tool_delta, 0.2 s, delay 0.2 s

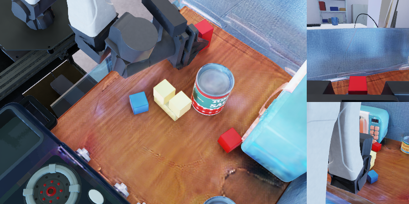R 97 524 410, 83 10 55, 55 0 -83, 26. Camera 552, 0 89 45, 100 0 0

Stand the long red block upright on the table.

R498499498498500501474
